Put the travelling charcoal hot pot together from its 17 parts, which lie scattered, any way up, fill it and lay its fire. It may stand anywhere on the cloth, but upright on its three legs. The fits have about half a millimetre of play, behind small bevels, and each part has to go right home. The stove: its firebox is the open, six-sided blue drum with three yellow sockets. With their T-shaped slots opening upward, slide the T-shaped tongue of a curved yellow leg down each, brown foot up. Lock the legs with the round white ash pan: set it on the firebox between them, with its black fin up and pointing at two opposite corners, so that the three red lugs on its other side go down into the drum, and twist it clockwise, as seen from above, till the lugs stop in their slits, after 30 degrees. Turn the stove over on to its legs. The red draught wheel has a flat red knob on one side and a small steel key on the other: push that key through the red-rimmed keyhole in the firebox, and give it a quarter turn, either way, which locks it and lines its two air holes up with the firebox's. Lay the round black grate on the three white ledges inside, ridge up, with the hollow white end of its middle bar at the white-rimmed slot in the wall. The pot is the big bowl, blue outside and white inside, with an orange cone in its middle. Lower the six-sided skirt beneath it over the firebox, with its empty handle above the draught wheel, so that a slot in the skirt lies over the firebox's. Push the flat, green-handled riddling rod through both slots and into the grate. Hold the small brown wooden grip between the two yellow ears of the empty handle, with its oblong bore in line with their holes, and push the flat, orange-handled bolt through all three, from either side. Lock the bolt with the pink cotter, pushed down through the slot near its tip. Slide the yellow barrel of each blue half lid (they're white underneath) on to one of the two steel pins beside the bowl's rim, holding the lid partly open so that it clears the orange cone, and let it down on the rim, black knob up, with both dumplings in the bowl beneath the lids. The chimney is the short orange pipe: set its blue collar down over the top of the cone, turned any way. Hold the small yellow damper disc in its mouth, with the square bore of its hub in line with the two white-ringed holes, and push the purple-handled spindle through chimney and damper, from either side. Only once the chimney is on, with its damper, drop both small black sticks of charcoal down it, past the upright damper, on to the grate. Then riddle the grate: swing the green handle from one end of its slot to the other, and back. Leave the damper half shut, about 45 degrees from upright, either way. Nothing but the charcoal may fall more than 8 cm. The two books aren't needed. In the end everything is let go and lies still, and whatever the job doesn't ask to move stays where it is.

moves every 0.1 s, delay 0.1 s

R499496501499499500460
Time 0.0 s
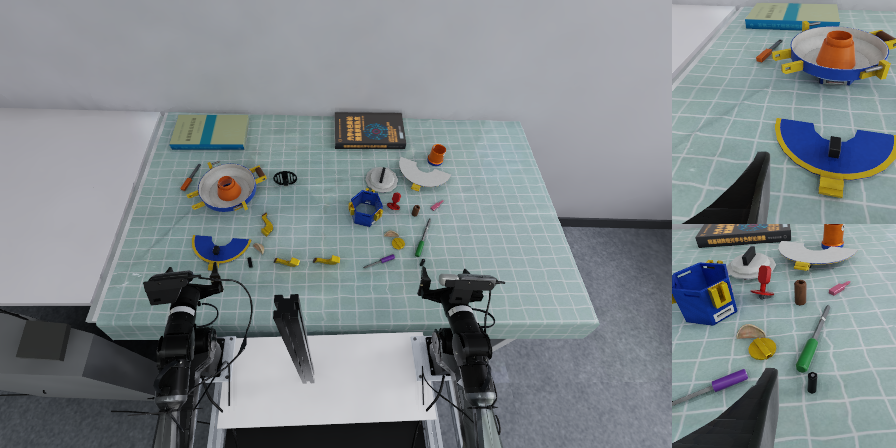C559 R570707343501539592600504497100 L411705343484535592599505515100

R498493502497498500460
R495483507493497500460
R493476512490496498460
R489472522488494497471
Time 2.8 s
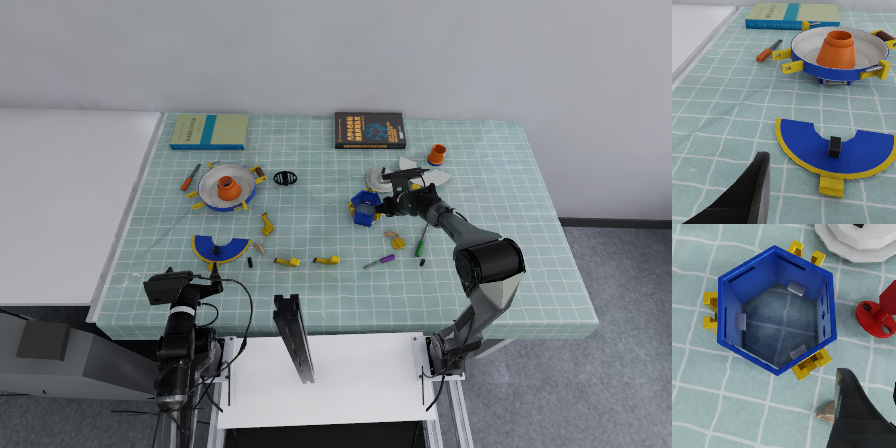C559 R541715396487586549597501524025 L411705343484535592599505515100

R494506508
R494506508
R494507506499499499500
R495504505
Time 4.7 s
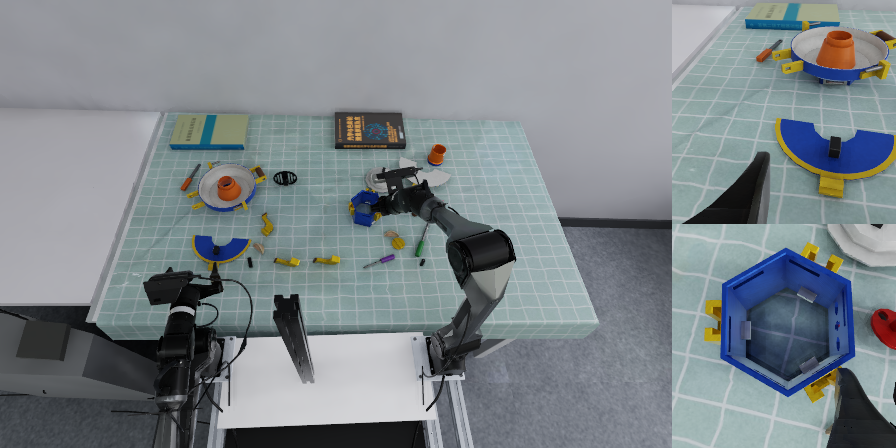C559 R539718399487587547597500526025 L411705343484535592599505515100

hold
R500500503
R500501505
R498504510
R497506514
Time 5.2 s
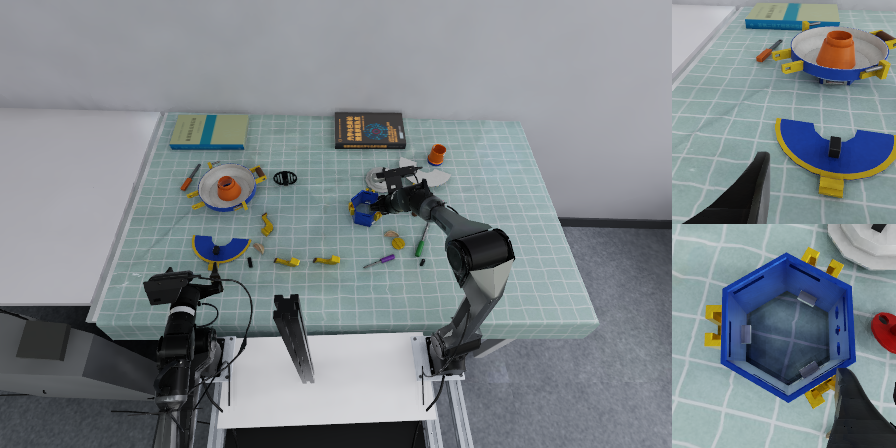C559 R539718400487587547597500526025 L411705343484535592599505515100

R496509517
R496511519501500500500
R498507513
R498508511
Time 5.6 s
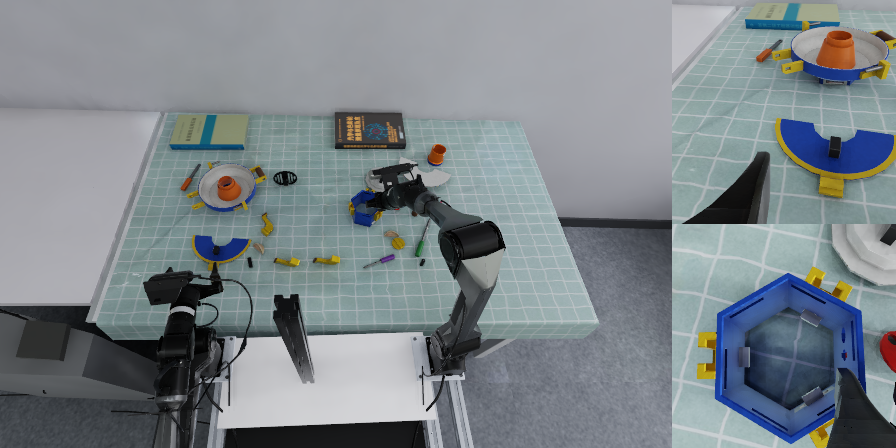C559 R537722405487587547597500526025 L411705343484535592599505515100

R499508510
R499507509
R500507508
R500506507
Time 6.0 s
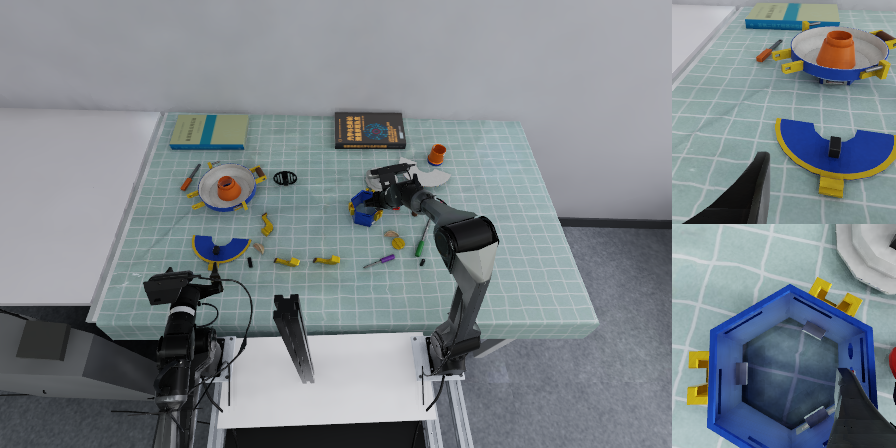C559 R536725408487587547597500526025 L411705343484535592599505515100

R500506507
R500504505
R500504505
R500505505
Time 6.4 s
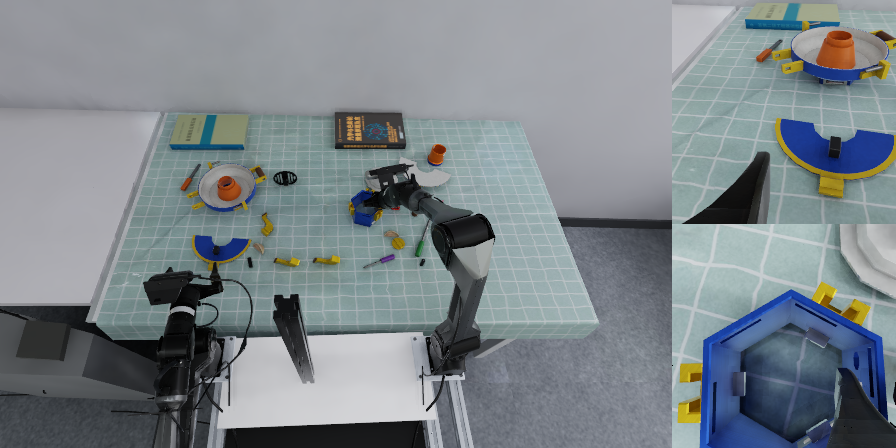C559 R536727409487587547597500526025 L411705343484535592599505515100

R501504505
R501502504
R501500503
R501499502
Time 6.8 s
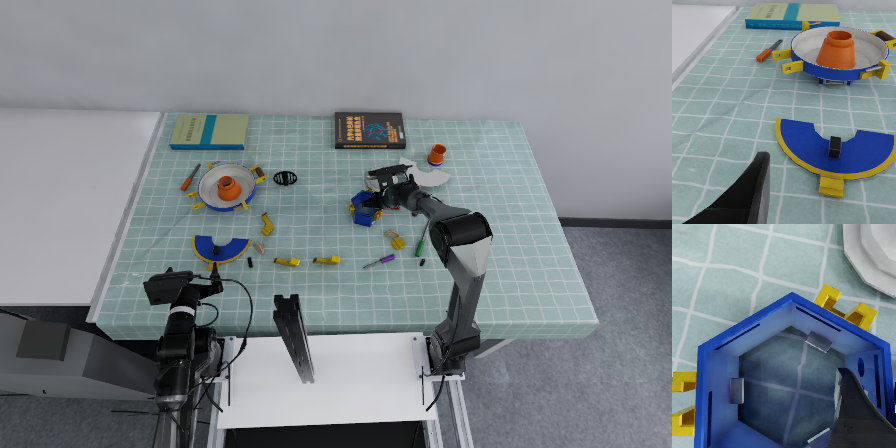C559 R535729410487587547597500526025 L411705343484535592599505515100

R501499502
R502499502
R502499502
R502499501
R501499501
R501499501
R502499501
R502499501
R502499501
R502499501
R502499501
R501499501501500500475
R501499501501500500475
R502499501501500500490
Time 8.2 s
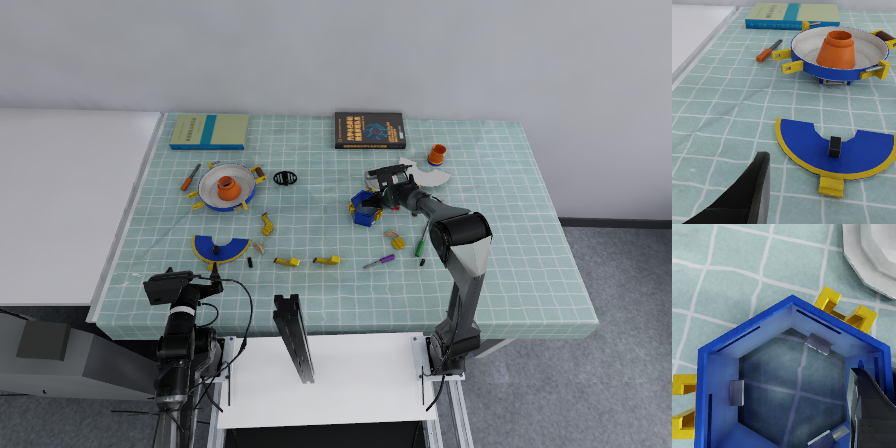C559 R535728411487587547597500526007 L411705343484535592599505515100

R502499501
R502499501
R502499501
R502499501
R502499501
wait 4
R501498501
R501498500
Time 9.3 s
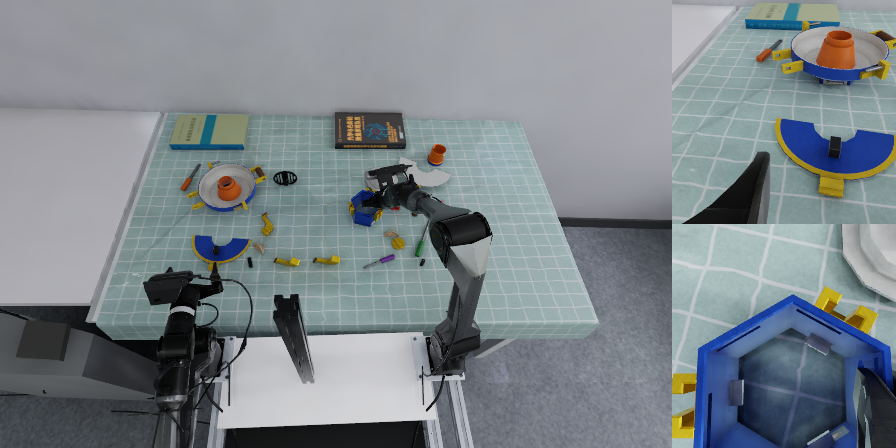C559 R535728411487587548597500526004 L411705343484535592599505515100

R501495500
R501492500
R501490500
R500487500
R499487500
R499486500
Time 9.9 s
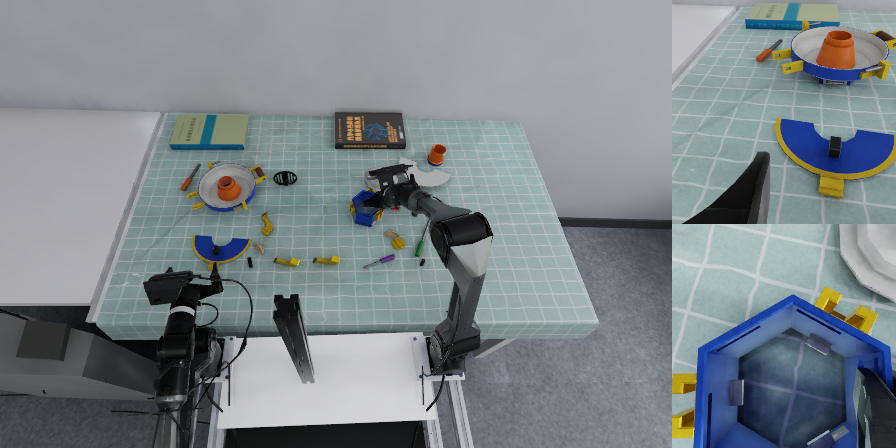C559 R536728410487587547597500526004 L411705343484535592599505515100

R498486502
R498486502
R498487503
R498487503
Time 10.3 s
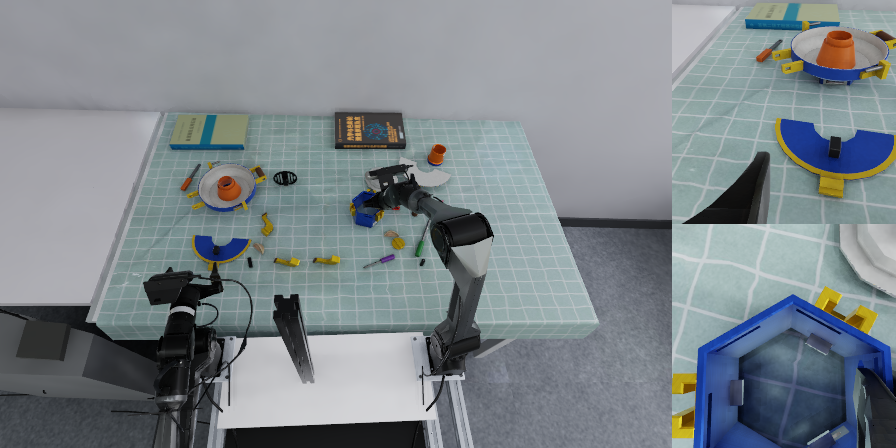C559 R536728410488588546596499526004 L411705343484535592599505515100

R498487503
R498487503
R498487503
R498487503
R498489503
R498493502
R498497501
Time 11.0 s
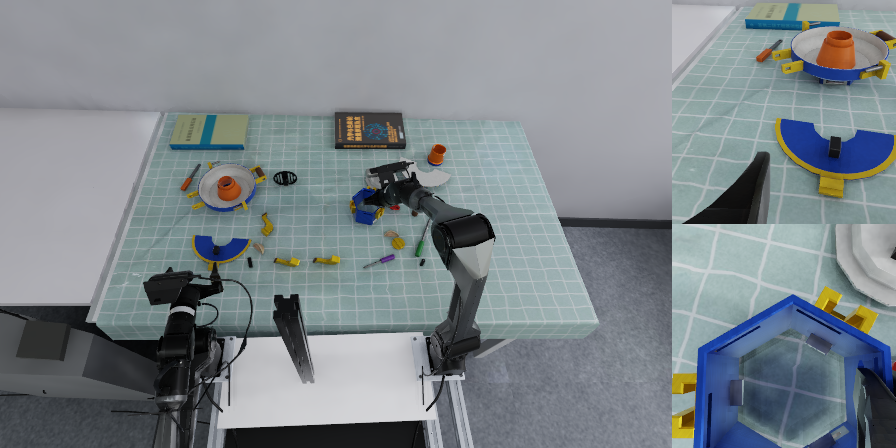C559 R536725411487587548596499526004 L411705343484535592599505515100

hold
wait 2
R498498499
R498497498
R499491497
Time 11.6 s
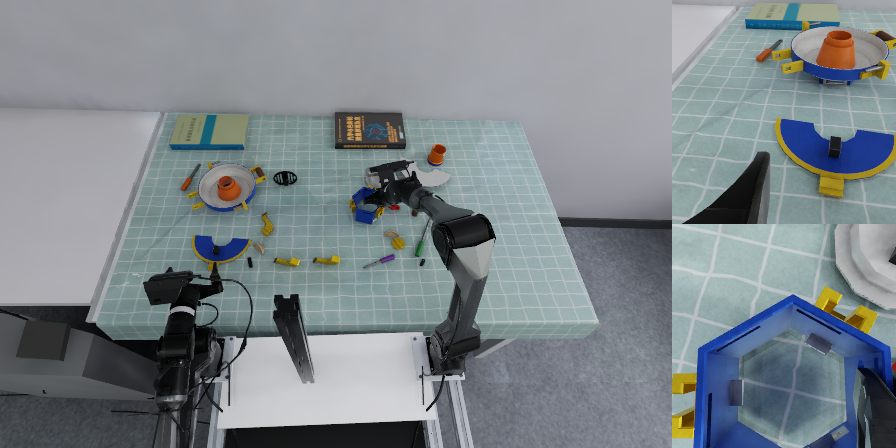C559 R536725411487587548596500526004 L411705343484535592599505515100

R500487497
R500484497
R500483497
R499487497
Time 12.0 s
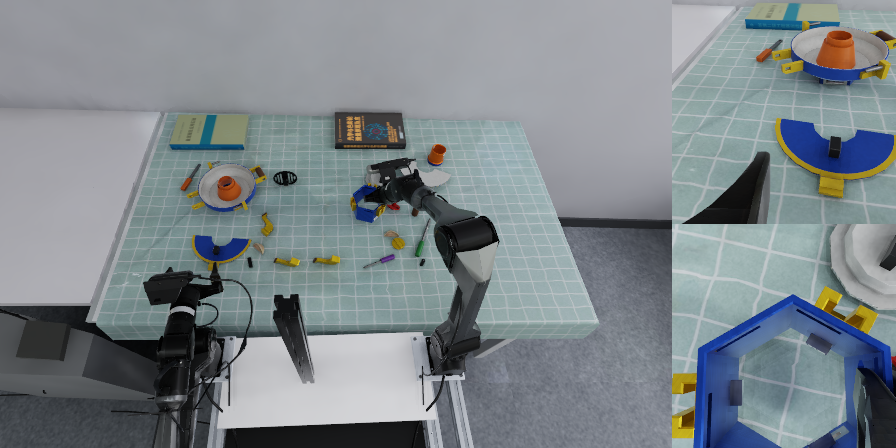C559 R536721410487587548597500526004 L411705343484535592599505515100

R499491497
R499496498
R499499498
hold
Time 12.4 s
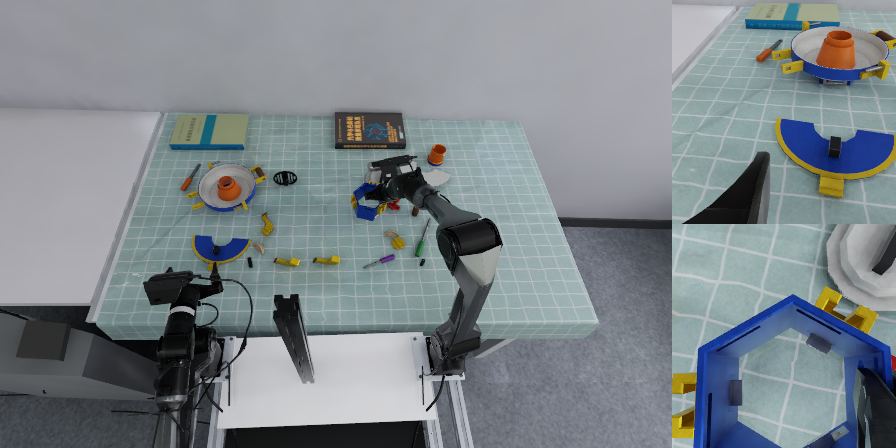C559 R536718409487587548597500526004 L411705343484535592599505515100

hold
hold
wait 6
R493500499499498500497
R486500498499496500497
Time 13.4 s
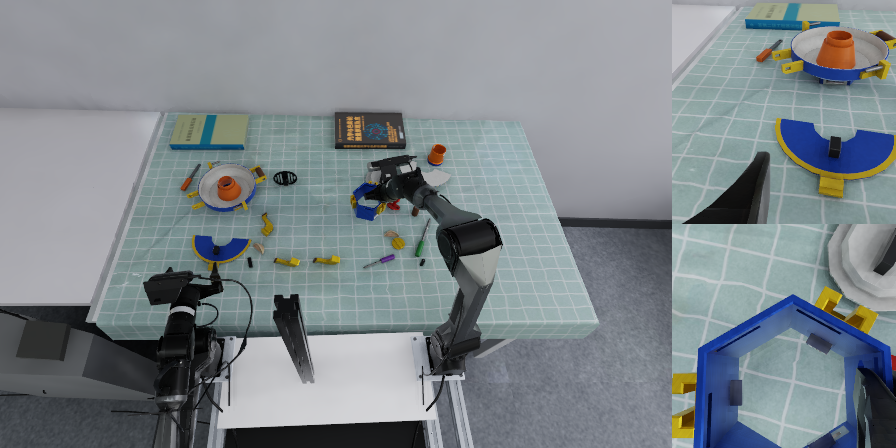C559 R536717409487587548597500526004 L411705343484535592599505515100

R473500496499493500497
R463500495499491500497
R464502495499491500497
R463503493498491500497
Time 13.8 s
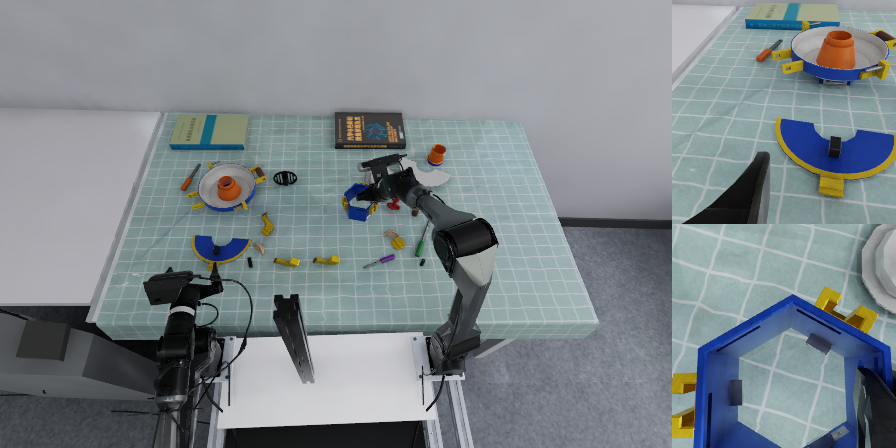C559 R528716408484587547594500533004 L411705343484535592599505515100

R462504491498490500496
R458504490498490500497
R470504493498493500497
R471505492498493500497
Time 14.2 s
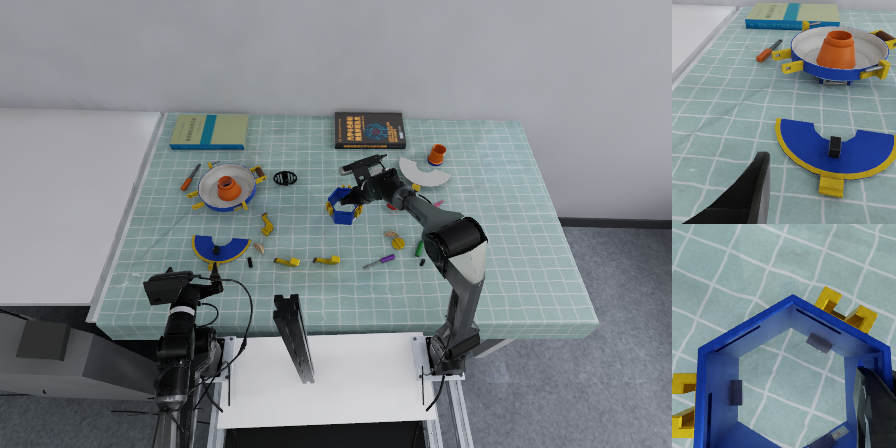C559 R515716405479587544590500543004 L411705343484535592599505515100

R471506490498493501497
R471506491498493501497
R477505493499494500497
R482509495499496500497
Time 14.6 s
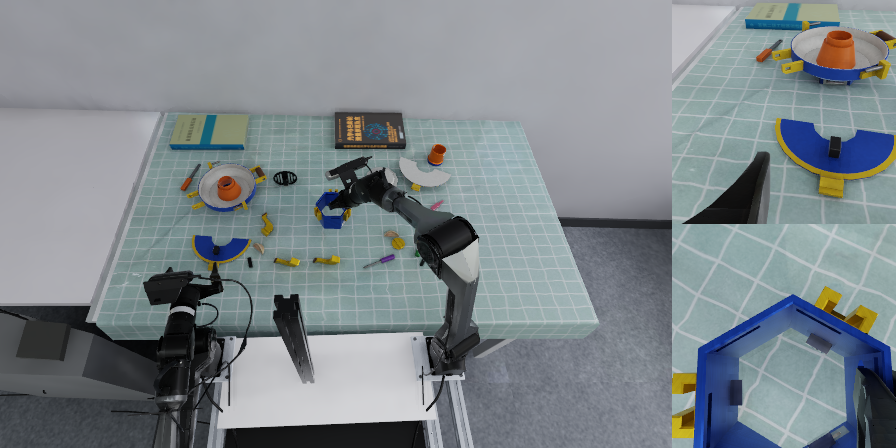C559 R506717403476587542587501549004 L411705343484535592599505515100

R486512497499497500497
R488514499499497500497
R491510501
R493508503
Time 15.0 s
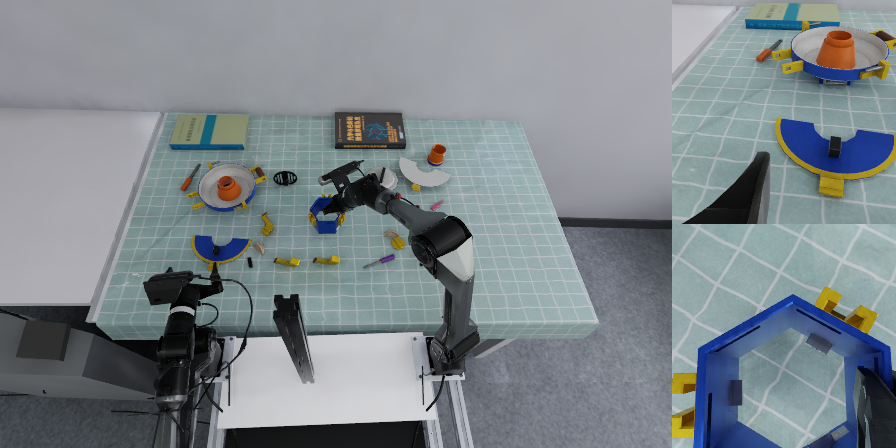C559 R503720400475589539585500552004 L411705343484535592599505515100

R494507505
R494509505
R495510505
R496508504
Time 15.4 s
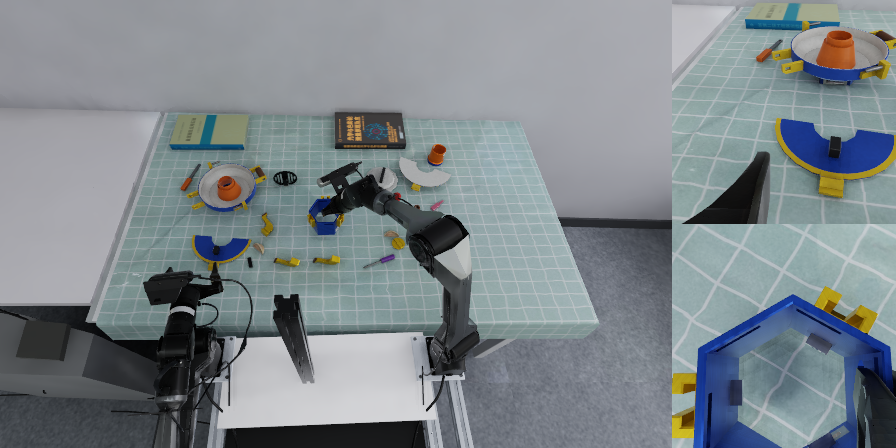C559 R502722401475588539585500553004 L411705343484535592599505515100

R496508503
R496509503
R497508502
R497507502
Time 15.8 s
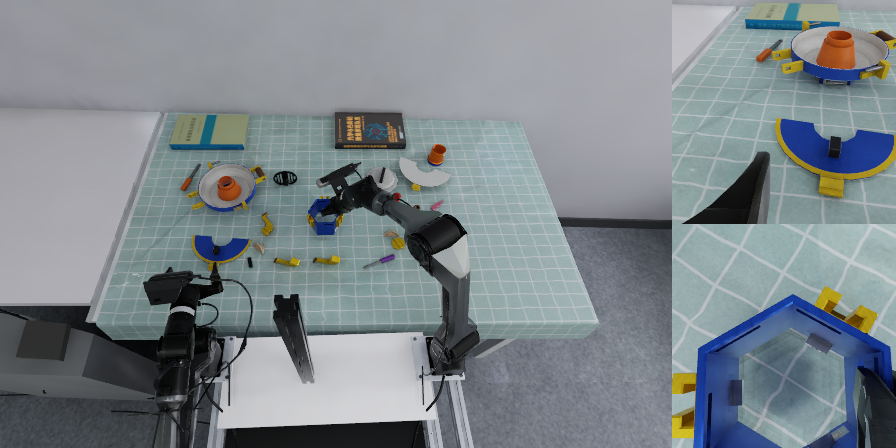C559 R501723402475588540585500553004 L411705343484535592599505515100

R498505501
R498505501
R498505501
R498505501
R498505501
R498504501
R499504501
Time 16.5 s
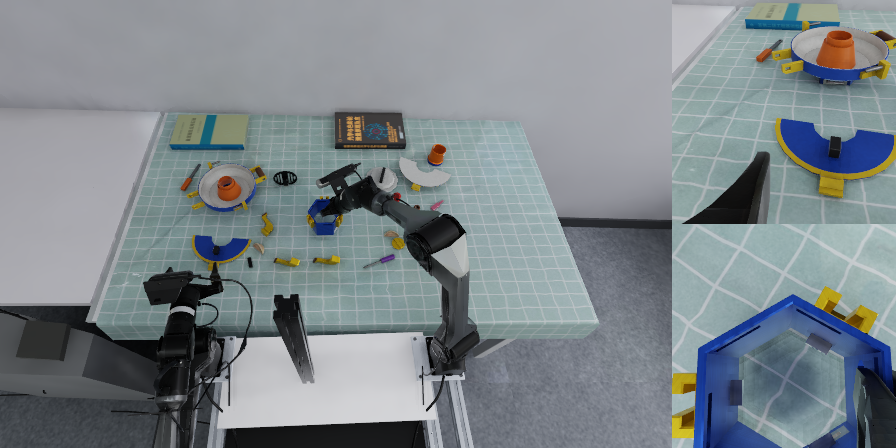C559 R501724402474588540585501553004 L411705343484535592599505515100

R500503500
hold
hold
hold
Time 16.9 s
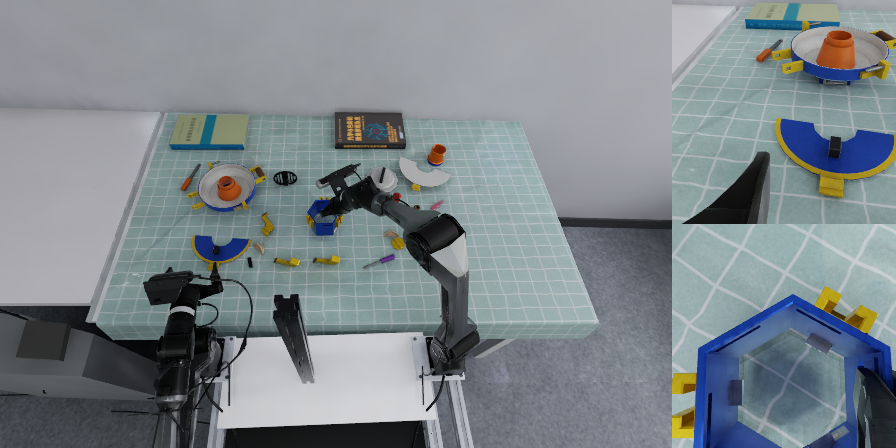C559 R501725402474588540585501553004 L411705343484535592599505515100

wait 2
R500502501
R500504500
R500505500
R500506500
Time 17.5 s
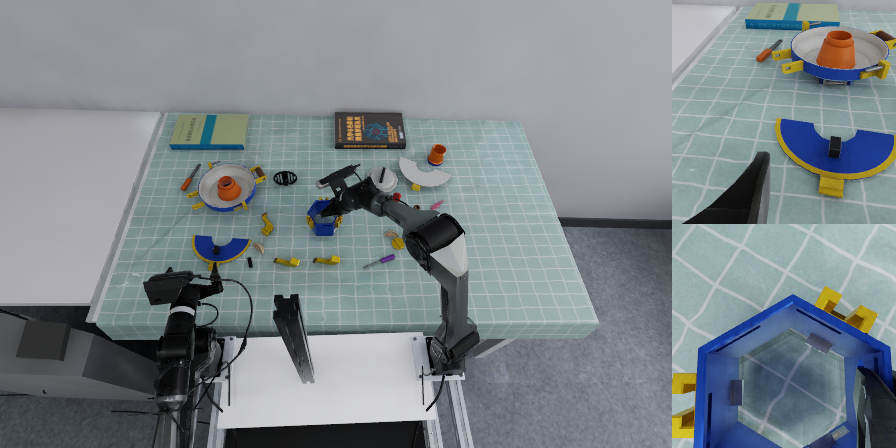C559 R501725402474588540585501553004 L411705343484535592599505515100

R501507500
R500507500
R500506500
R500504501
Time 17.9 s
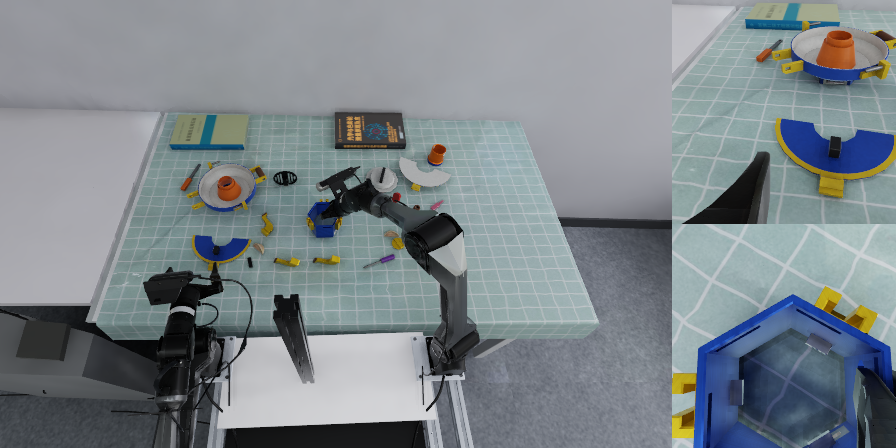C559 R501728402474588540585501553004 L411705343484535592599505515100

R500503501
hold
hold
hold
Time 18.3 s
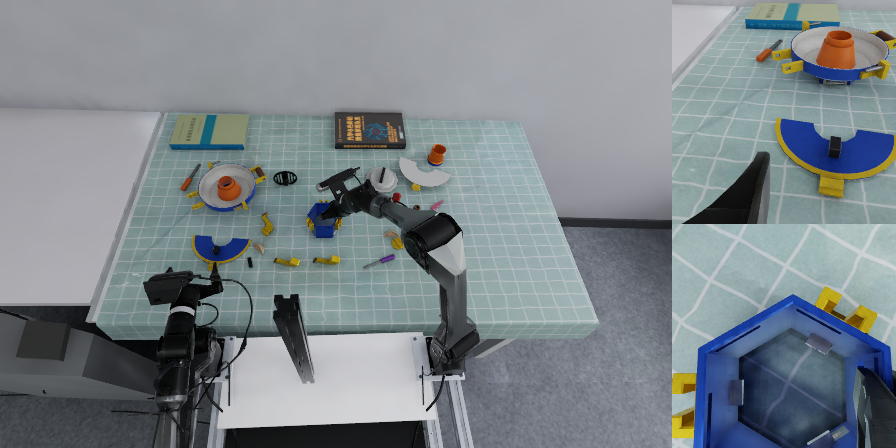C559 R501728402474588540585501553004 L411705343484535592599505515100

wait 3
R501501499500500500514
R501501499500500500512
R501501499500500500508
R502502497
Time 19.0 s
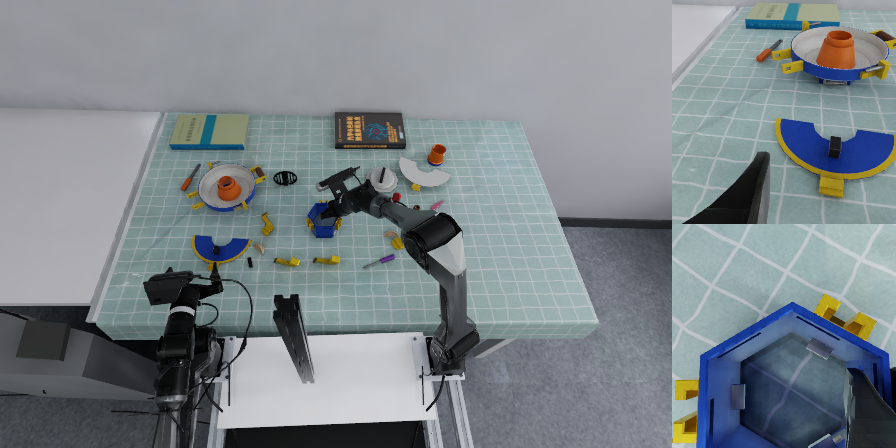C559 R500728403473587541585501553015 L411705343484535592599505515100

R502503497
R502503496
R503503496
R503503497
R503501495
R503498494
R504493492
R506488490
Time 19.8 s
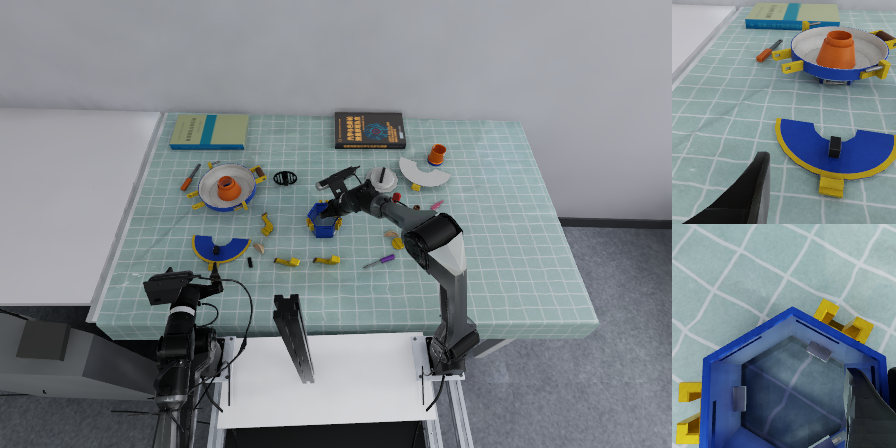C559 R500727403472586542585501553015 L411705343484535592599505515100

R508485487497500498500
R510483484496500497500
R511484484496500497500
R510486484496500497500
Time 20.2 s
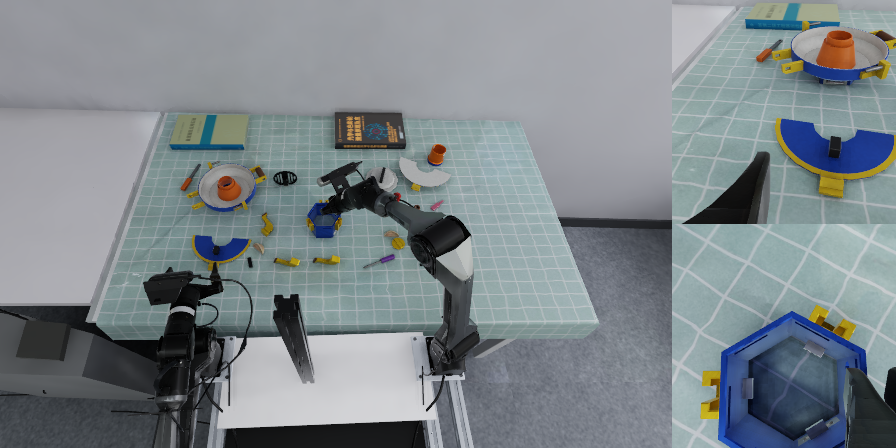C559 R501719401471586543585502553015 L411705343484535592599505515100

R509492486496500497500
R508496488496500497500
R506501490497499497500
R506504491497499497500
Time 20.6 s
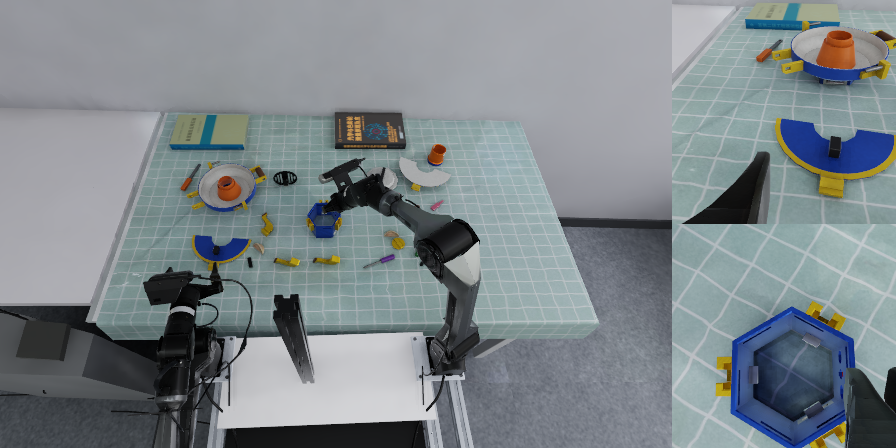C559 R502714399471586543585502553015 L411705343484535592599505515100

R505506492497500497500
R505506493497500497500
R504506493497500497500
R504505493497499497500
R504505493497499497500
R504505493497499497500
R504505493497500497500
R504505493497500497500
R504505493497500497500
R504505493497499497500
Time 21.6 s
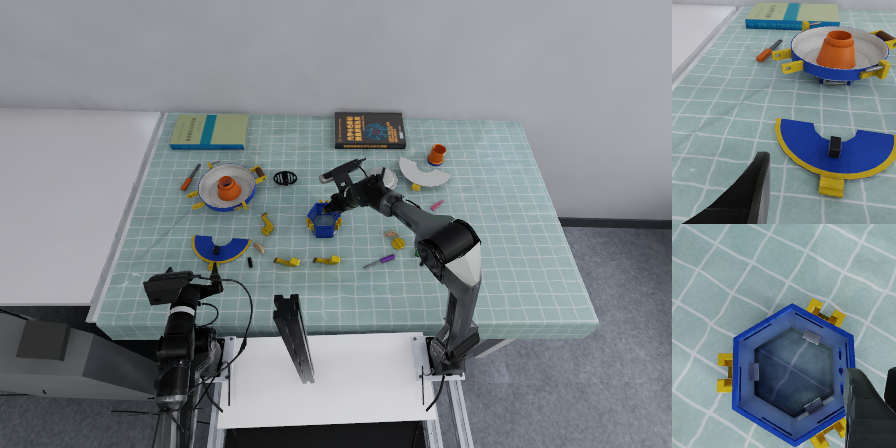C559 R502714399471586542585502553015 L411705343484535592599505515100

R505505494497499497500
R505505494497499497500
R511502495498501497500 L502499501498501501460
R517498496498502497500 L504499501497503501460
R528491496498504497500 L508497503494506503460
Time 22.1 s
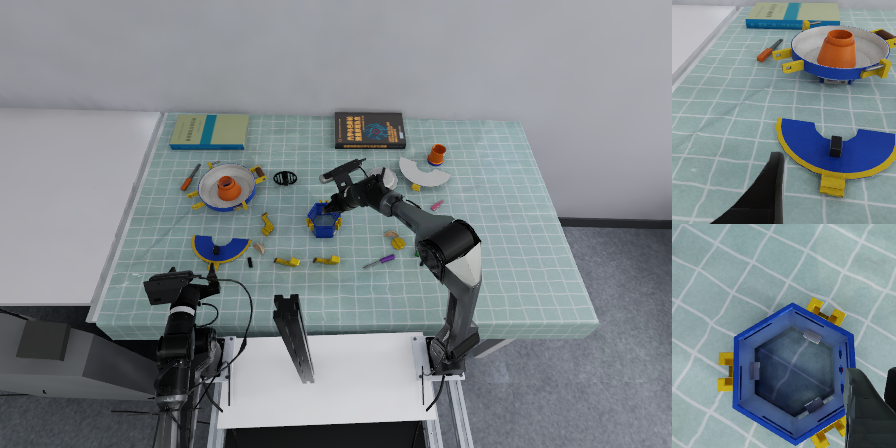C559 R502714399471586542585502552015 L411705343484536592599506515076

R538486497498506497500 L512495505492509503465
R536488496498506497500 L512495504492508504478
R538488495498506497500 L513496505492509503492
R540487493498506497500 L515496506491510504500
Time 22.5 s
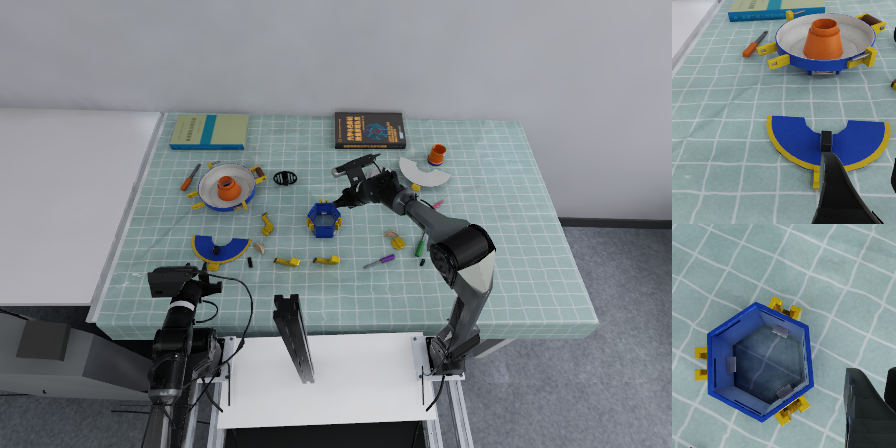C559 R511708399473585545588503547015 L414704344490542590599511506032

R544486492498507497500 L515496506490511504500
R545485490498508497500 L518496508490513505500
R545486488498508497500 L520496509489514505500
R537491488498506497500 L517497508491512504500
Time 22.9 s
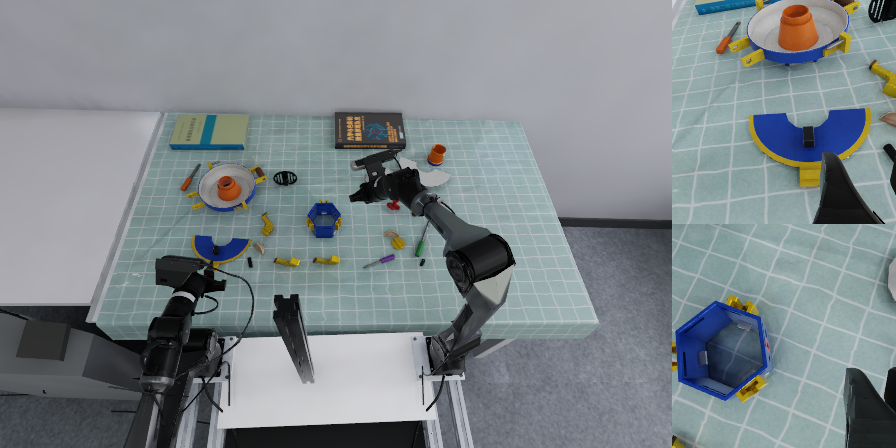C559 R523700398477584549592503539015 L419703346498551586598517492032

R529495489498505497500 L520497509490513504500
R524499489497504497500 L523498511489515505500
R517502491497502497500 L527499513488518506500
R512505492496501497500 L528500513488519506500
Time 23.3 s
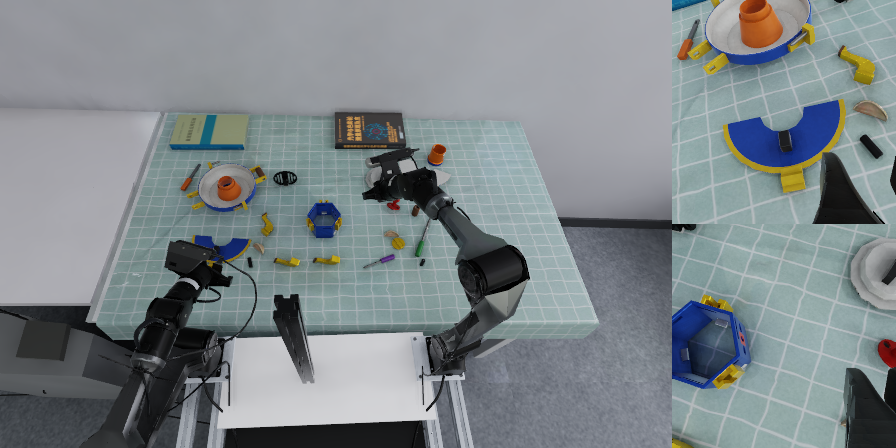C559 R531696397480583552594502534015 L425702349507561579595521475032

R508507493496500497500 L530502513488519506500
R507507493496500497500 L532502513488520505500
R506507494496500497500 L533504513488520505500
R506507493496500497500 L534505513489521505500
